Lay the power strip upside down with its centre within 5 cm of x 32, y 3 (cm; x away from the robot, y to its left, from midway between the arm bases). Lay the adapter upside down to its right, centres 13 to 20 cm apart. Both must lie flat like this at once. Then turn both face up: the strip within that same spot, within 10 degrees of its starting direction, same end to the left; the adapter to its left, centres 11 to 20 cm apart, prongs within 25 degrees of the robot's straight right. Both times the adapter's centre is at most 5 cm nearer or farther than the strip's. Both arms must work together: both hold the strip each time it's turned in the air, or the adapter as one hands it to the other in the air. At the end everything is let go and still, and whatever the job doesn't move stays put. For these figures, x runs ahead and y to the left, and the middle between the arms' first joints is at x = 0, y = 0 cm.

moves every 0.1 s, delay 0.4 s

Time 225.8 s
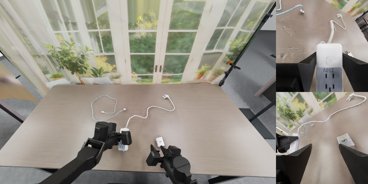C544 R524653304463537585581558510064 L483653322554556563581444481046

R487493494496498518500 L507492488497494484490
R487494493495497518500 L507492489497495484490
R487494493494497518500 L506492489497495483490
R488494494494497517508 L506492489497496484490
R489495494495497516508 L506492490497497485490
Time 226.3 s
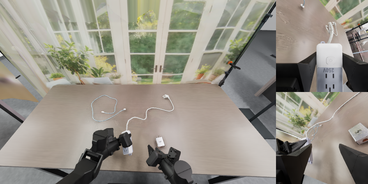C544 R519649302452530583562578507064 L486650317559546567566426493046

R493496496496498511506 L504495492497498489490
R493497496496497510500 L503496493498499490490
R492496496496497510500 L504495493498499490490
R492496496496497510500 L504495493497499490490
R495497498497498506500 L502497495498499493490
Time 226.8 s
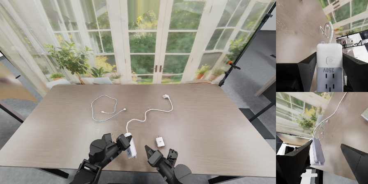C544 R513646299442521579536593502072 L489646312564533570545411502046

R494496496496497508500 L503495494497499491490
R490492495494496513500 L505492491496499487490
R488492494492495515500 L506491489495500484490
R489492494492495514500 L505491489496500484490
R491493495495496510500 L504492492497500487490
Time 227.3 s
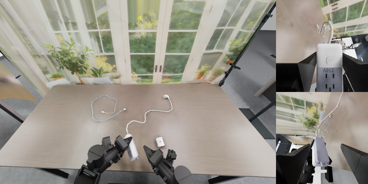C544 R509644297436517575521598497072 L491644308567525570529405506046

R494494497496497508500 L504495493497501490490
R496497498497498504500 L502497496498501495490
R498499500 L501500498
hold
hold
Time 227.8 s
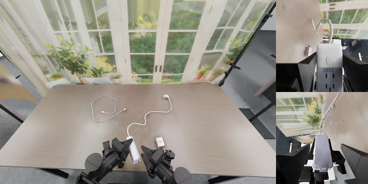C544 R504640295429509569500599487072 L494640304571513569505401513046

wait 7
R496499500500500501500
R491498499500498501500
R487498500
R486498501500498501500
R484498500500497501500
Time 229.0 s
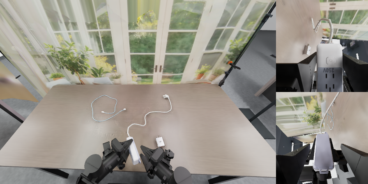C544 R504640295427509568499599485072 L494640304571513569504401514046

R485498500
R486499500500498500500
R489499500
R492499500500498500500
R496499500500499501461
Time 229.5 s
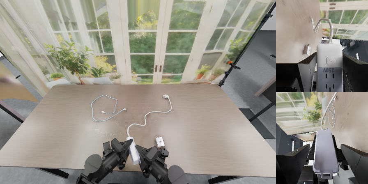C544 R496638295424508565499599486072 L494640304571513569504401514046

R499501500499500500461
R500500500500500500475
R500501500500500500487
R500501499499500500487
R500502499499500500487
